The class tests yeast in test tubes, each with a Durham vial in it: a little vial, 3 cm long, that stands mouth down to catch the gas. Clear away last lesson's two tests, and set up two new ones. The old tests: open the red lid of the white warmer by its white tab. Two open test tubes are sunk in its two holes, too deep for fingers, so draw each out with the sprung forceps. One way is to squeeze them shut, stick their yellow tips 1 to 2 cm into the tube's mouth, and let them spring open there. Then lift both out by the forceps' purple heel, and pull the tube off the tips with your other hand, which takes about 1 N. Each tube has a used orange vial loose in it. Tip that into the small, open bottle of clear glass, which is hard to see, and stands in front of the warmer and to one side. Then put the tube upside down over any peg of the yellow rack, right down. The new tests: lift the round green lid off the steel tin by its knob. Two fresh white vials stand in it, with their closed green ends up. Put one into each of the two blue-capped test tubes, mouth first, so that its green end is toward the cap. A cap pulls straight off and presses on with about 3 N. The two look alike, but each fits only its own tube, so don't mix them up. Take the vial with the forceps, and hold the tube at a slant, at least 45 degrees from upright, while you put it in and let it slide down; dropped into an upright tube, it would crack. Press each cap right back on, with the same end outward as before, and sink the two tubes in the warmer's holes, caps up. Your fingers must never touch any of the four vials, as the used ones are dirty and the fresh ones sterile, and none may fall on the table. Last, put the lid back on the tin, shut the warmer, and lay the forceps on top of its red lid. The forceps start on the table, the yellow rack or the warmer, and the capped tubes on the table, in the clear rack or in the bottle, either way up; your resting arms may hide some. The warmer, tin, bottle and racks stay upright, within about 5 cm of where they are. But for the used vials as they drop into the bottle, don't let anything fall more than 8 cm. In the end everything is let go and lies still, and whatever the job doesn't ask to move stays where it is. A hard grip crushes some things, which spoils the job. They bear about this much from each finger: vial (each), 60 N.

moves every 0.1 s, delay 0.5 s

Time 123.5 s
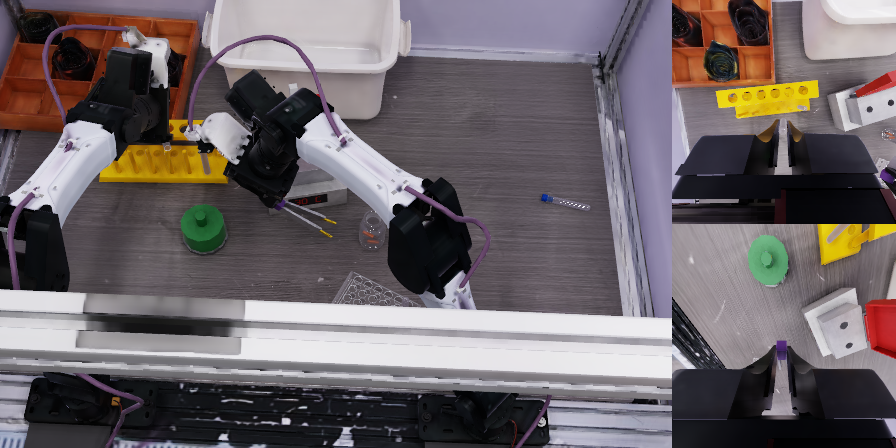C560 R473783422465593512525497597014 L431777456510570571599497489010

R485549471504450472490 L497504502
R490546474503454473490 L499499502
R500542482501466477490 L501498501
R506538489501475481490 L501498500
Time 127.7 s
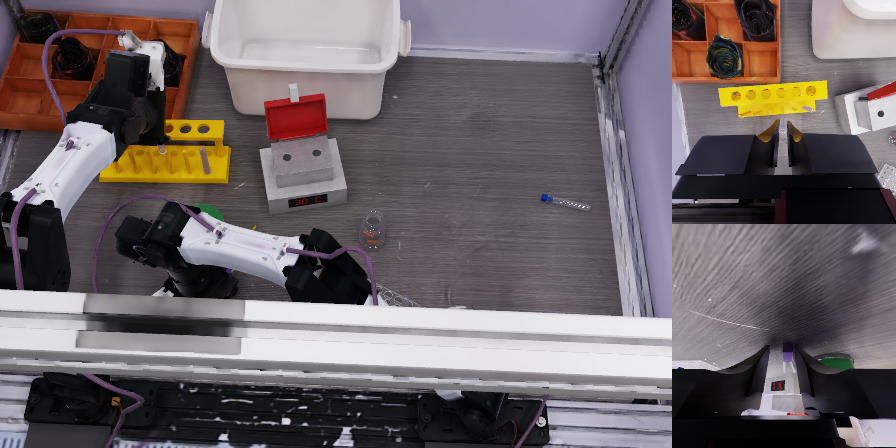C560 R455818399508600504421504561039 L429780457507571570600498492010

R574449490514518485484 L500509507
R581440492520521485484 L500509507
R582440496523521486488 L500509507
R582446498525521485500 L499508506
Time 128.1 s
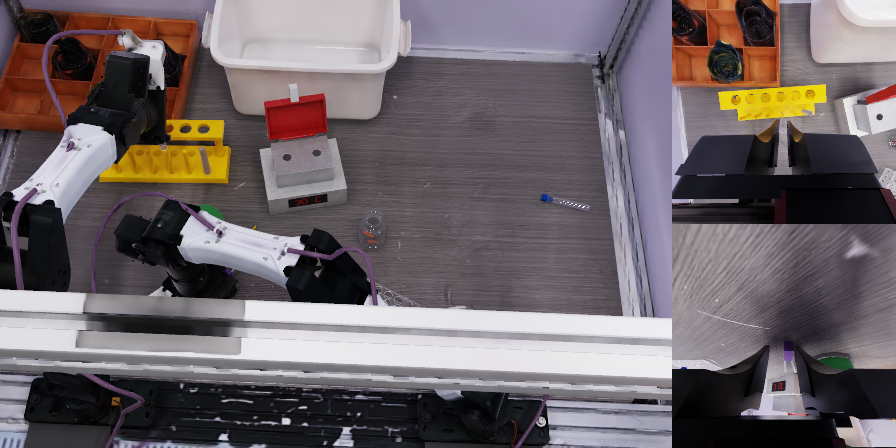C560 R455817398509600501422506563040 L429780458507569572600498492010

R585452497526519484500 L499506504
R590455496526519482500 L499502502
R589457497527517482500 L499499501
R585457499527515483500
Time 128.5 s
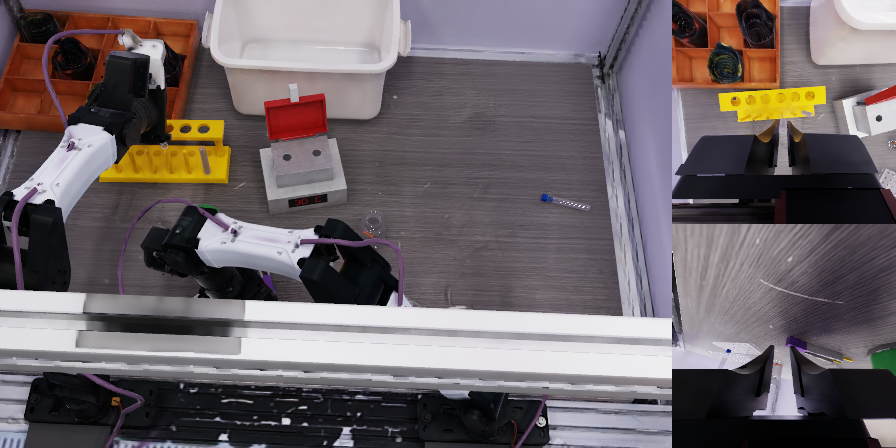C560 R477810391527596500436518575025 L429780459507568573600498492010

R568469505525510487500
R553480510521505490500
R532489516517501494500
R517494519514497497500
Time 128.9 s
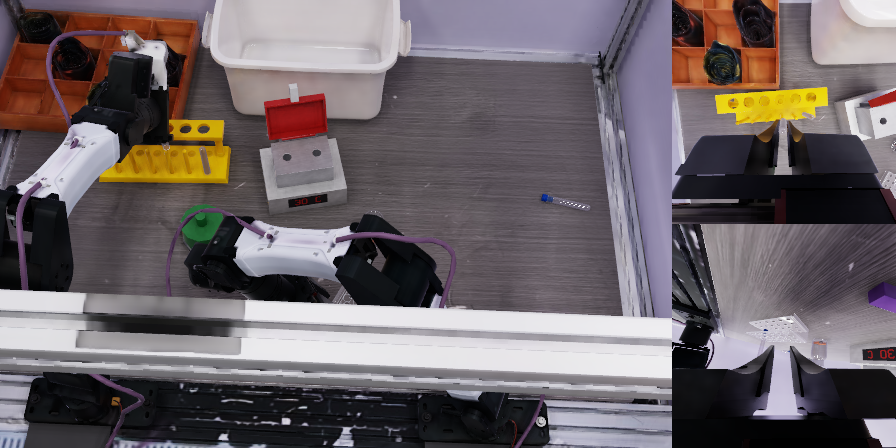C560 R503802383544590504457517589024 L429782460507569572600498492010

R506493521513496500500
R503490520512495501500
R502488519512494500500
R503486519511494500500
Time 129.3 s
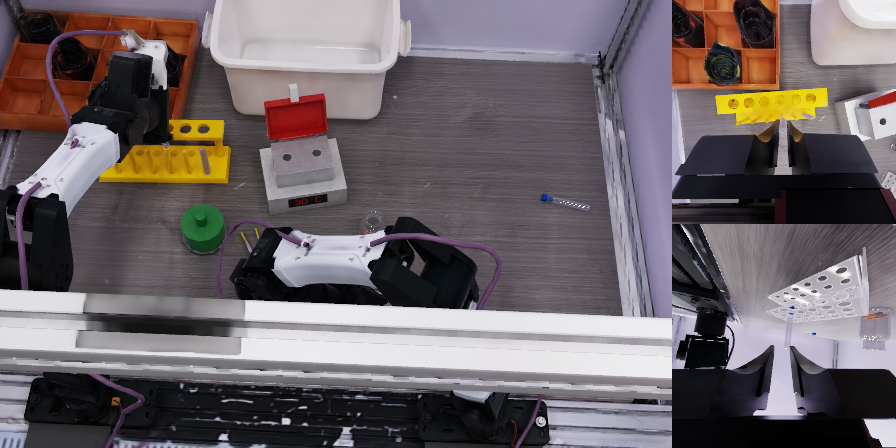C560 R523797379557582508472511595024 L429782460507568573600498492010

R504486518511494499500
R504485518511494499500
R504486517510495499500
R503489514508496499500
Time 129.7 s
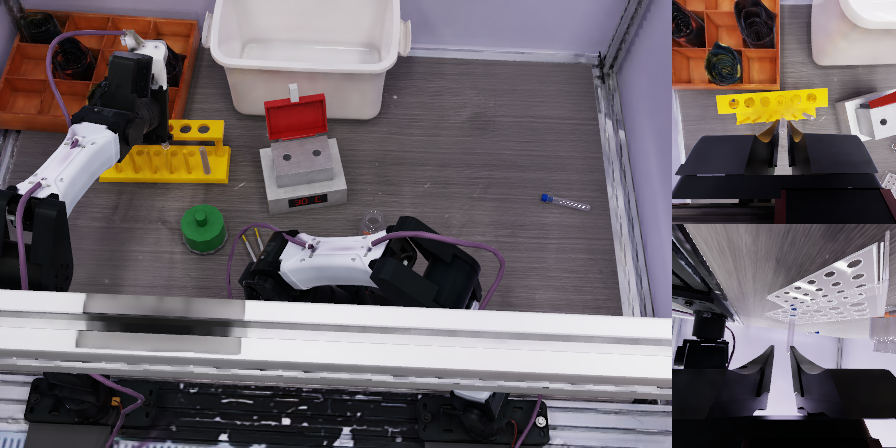C560 R525799380558581509474509596024 L429782460507568573600498493010

R503493511505497498500
R502496507503497497500
R501498504502498498500
R500499502
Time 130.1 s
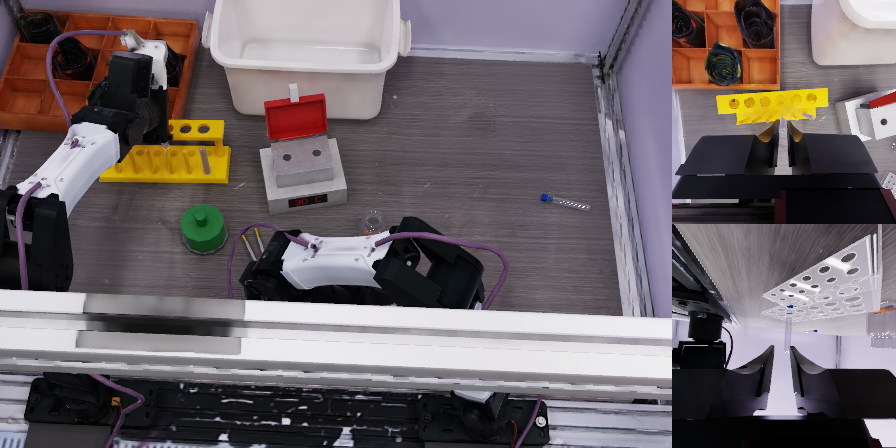C560 R525798381557581513472505596024 L429782460507568573600498492010

hold
hold
hold
hold
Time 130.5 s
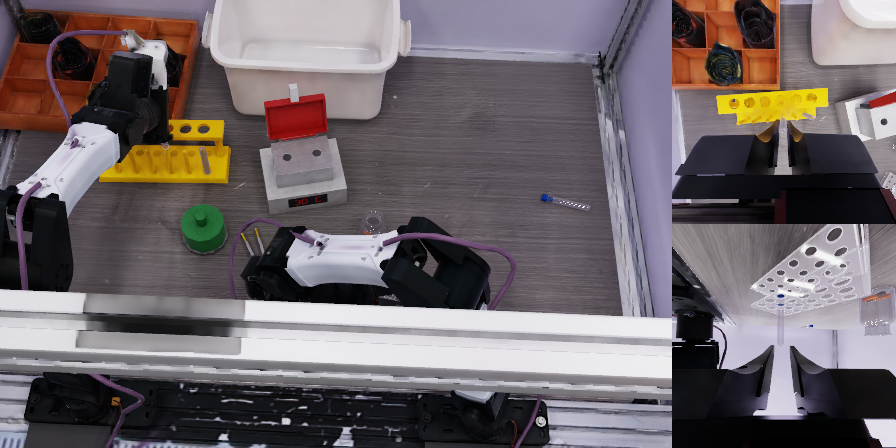C560 R526796384557580519470499595024 L429782460507568573600498492010

hold
hold
hold
hold
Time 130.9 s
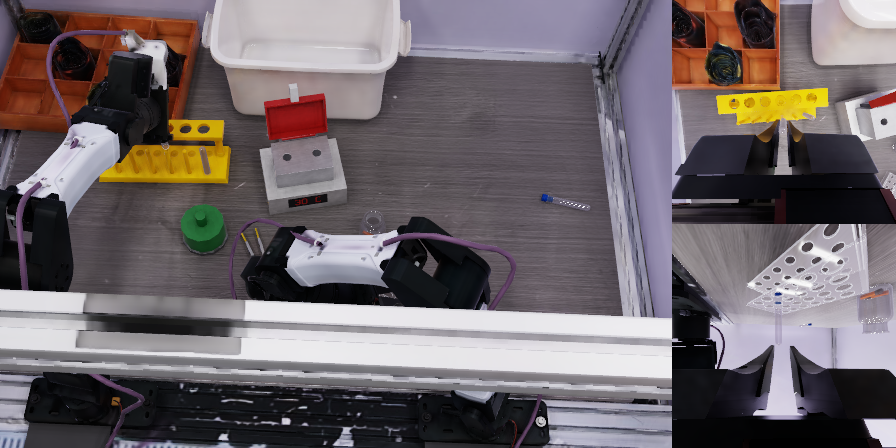C560 R526795385557579520469498595024 L429782460507568573600498492010

hold
R502503499 L499501500
R504506499 L500502500
R508513499 L500504500498500500490
R511520498 L500507501
R511525500 L500510501497500501490
R509526503500500502500 L500512502497500501490
R504522505501500503500 L500514503496500501490
R502519506501499503500 L500514503496500501490
R500515505502499503500 L500516503
R500512504 L500516503
R500509504 L500522503
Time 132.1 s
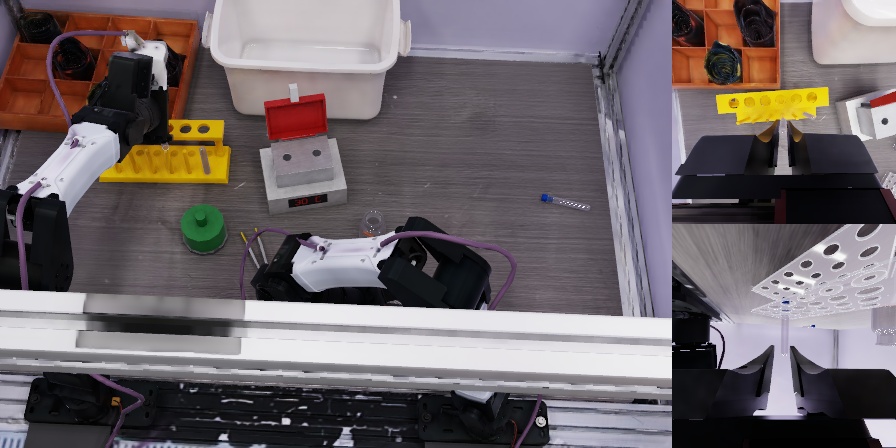C560 R530800383560578518469502595024 L429783460507569572600498492010

R499506504 L500528503
R500505503 L500525503
R500504503 L501523504
R501504503 L501517506
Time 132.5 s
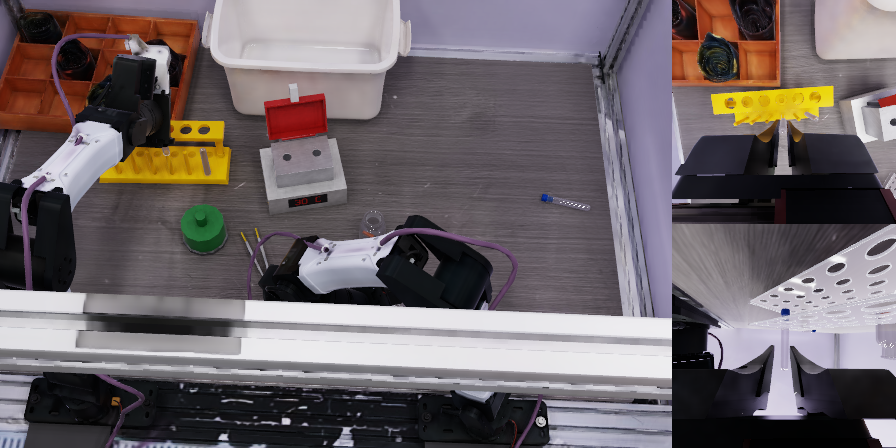C560 R532804384558579518470501595024 L429786460506571570600499492010

R501503502 L501517506
R501503502 L501518505
L500518504
L500516503
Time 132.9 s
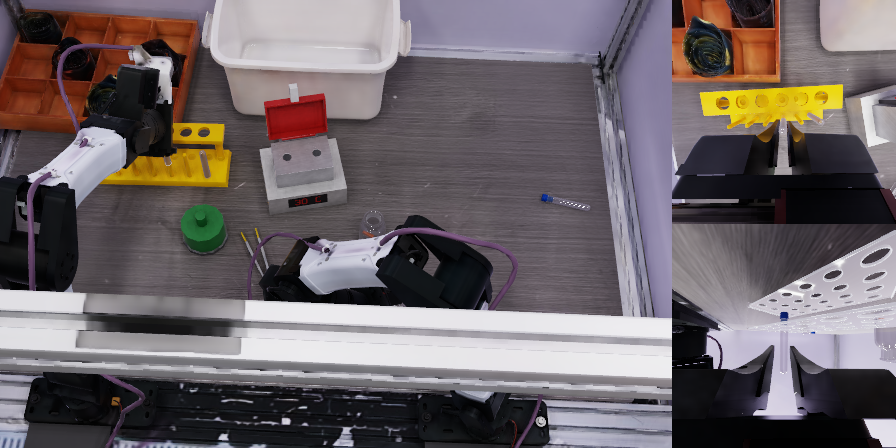C560 R532805384557580518469500595024 L429793459506573568600499492010

L500515503
L500516502
L500517502
R500499499499500500476 L500515501
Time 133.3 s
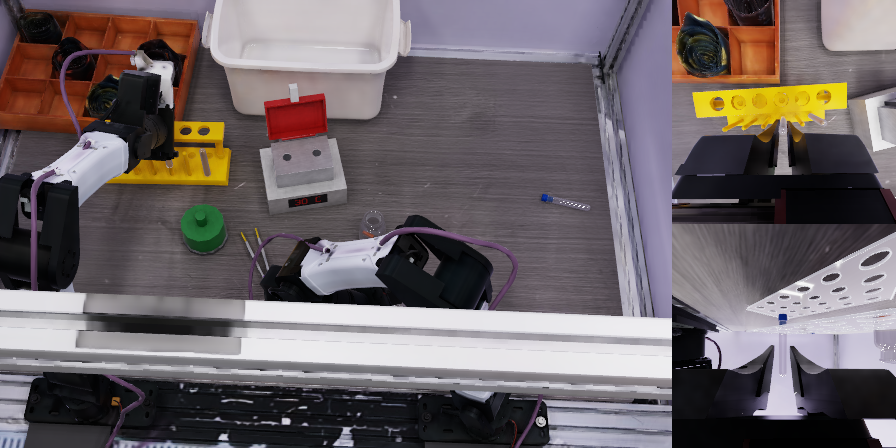C560 R532806385557580519469499595024 L429796460506572569600499492010

R500499499499500500476 L500512501
R500499499499500500486 L500510501
R500499499499500500490 L500510501
R500499499499500500490 L500510501
